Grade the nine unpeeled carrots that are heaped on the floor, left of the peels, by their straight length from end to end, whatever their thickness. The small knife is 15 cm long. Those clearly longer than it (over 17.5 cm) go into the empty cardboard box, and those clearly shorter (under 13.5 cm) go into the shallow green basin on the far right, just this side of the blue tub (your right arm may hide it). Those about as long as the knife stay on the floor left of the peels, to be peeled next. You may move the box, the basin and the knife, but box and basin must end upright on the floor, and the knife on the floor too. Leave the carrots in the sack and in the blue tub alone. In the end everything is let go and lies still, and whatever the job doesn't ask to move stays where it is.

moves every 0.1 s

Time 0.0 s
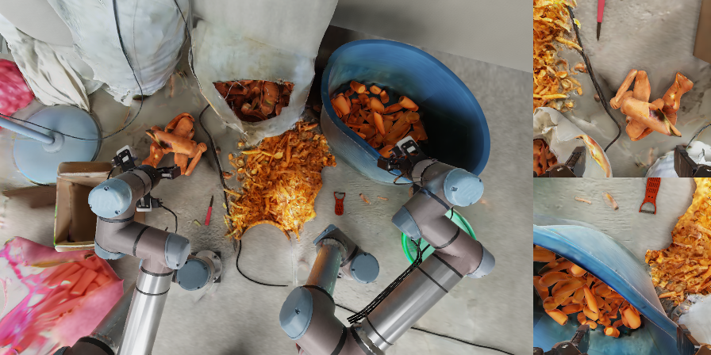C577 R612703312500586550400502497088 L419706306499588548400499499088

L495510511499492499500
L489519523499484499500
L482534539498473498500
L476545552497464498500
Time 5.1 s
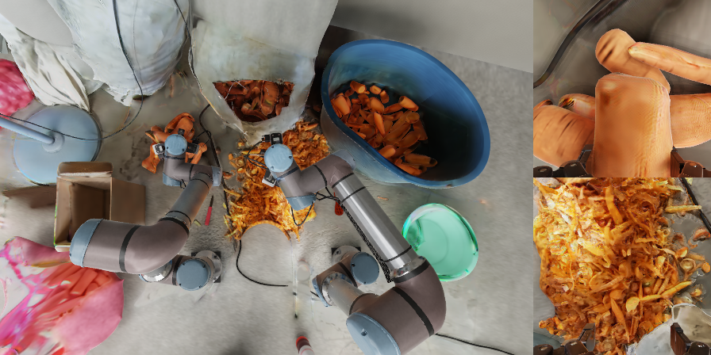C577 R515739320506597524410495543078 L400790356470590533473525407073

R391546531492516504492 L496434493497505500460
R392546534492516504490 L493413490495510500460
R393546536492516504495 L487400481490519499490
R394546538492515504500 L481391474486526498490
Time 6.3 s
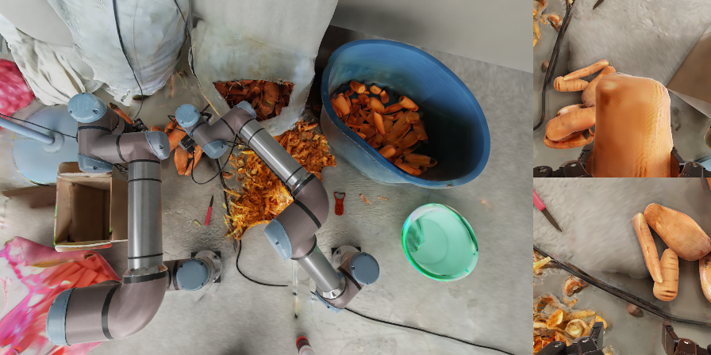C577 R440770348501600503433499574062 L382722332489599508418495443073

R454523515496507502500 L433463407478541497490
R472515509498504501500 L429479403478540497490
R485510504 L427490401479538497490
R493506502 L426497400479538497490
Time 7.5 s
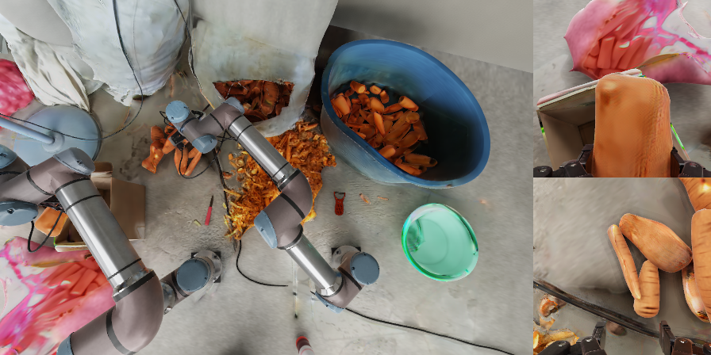C577 R431775351500600500437500577058 L332717268484594469405494531073

L488500482496506499490
L494500491498503500490
L498500496
L499500498
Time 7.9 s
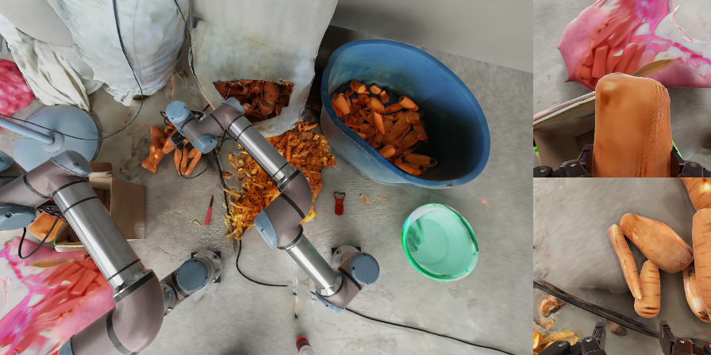C577 R431775351500600500437500577058 L330717265483593467406495535073

hold
hold
hold
hold
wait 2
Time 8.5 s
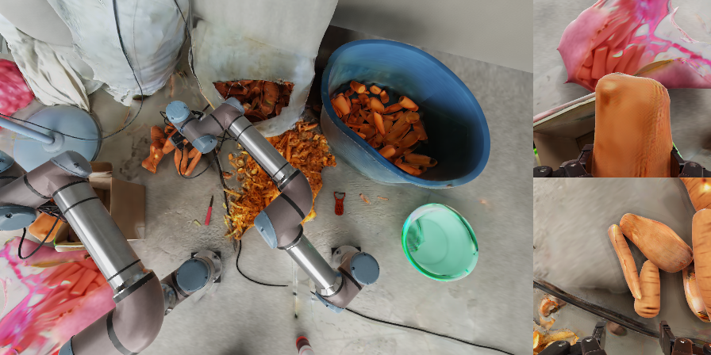C577 R431775351500600500437500577058 L330717265482593467406495535073

hold
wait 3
R494515509 L501515502501499497490
R488530518499501500500 L501531505501499495490
R485546523 L500548507501498492490
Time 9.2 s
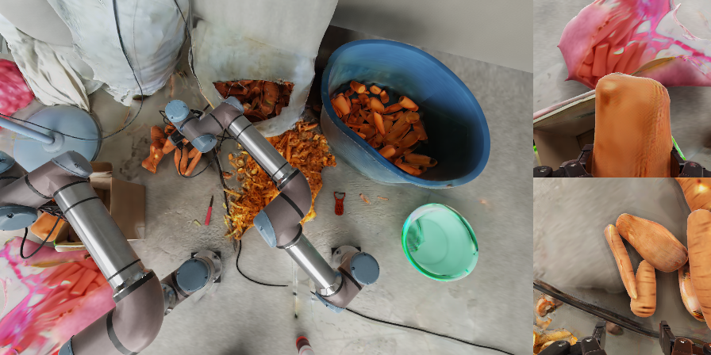C577 R430776353500600501437499577058 L330720265484593468406496534073

R485561524 L500561508501498490490
R488562518 L500572507501498491490
R493561511 L500579505501499493490
R496552506 L500587503500499495490
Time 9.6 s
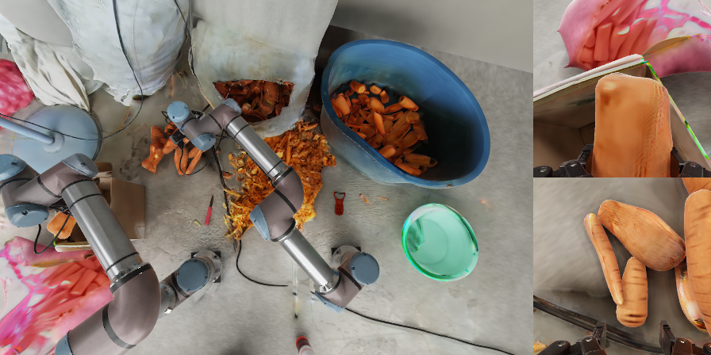C577 R427789357500600500437500578058 L330736267491595469406502533073

R498543503 L500592501
R500537500 L500595500
R500532499 L500597499
R501529499 L501597498
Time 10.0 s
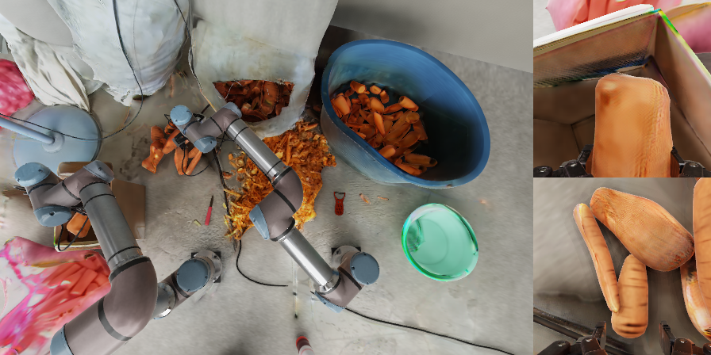C577 R426797358500600500437500578058 L330758268493595469405504532073

R501528499 L501597498
R501527499 L501589498
R501527499 L501581498
R501526499 L501566498
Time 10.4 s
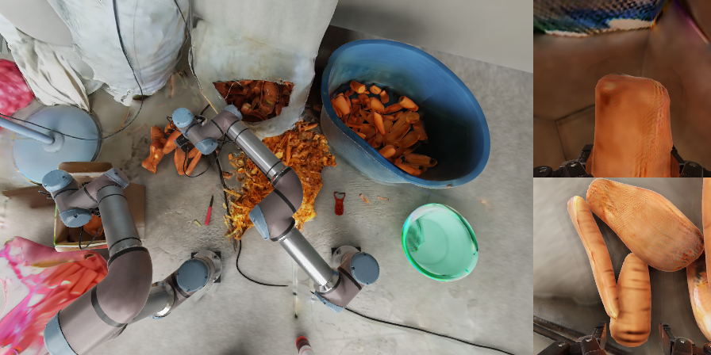C577 R426801358500600500437500578058 L330779268493595469405504532073

R501526499 L501553498
R501521499 L500543498
R501517499 L500537498
R501512499500500499460 L500533498
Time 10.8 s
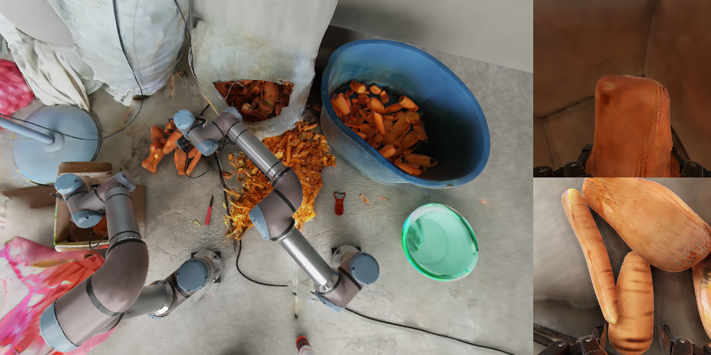C577 R426805358500600500437500578058 L330791268493595469405504532073

R501509499500500499460 L500531498
R501506499500500500460 L500523498
R500502499 L500516499
R506497504499500500460 L500509499500500500514
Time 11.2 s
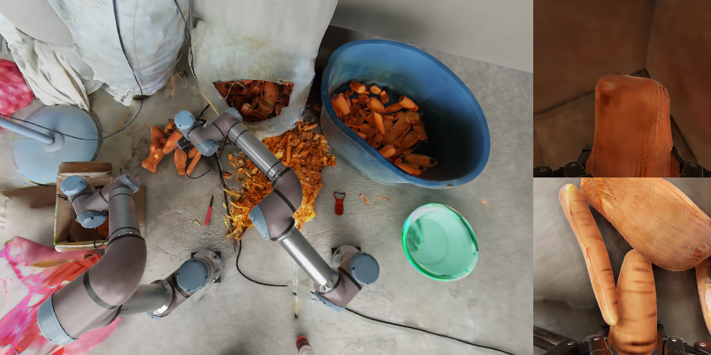C577 R426807358500600500437500578047 L330796268493595469405504532073

R515490507499500500460 L500505499500500500512
R522486513499500500460 L500503499500500500512
R529483518 L500502499500500500512
R523465516 L500486499500500500509
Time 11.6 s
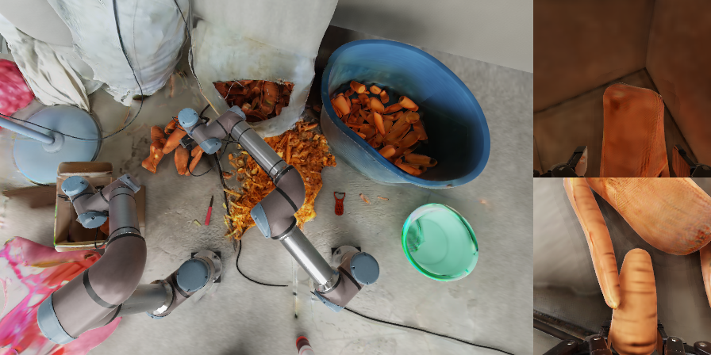C577 R431806360501600499437501578047 L330797268493595469405504532085

R515448511 L501470498
R515431503 L501449499
R518418497 L500432500
R531408486 L500416500
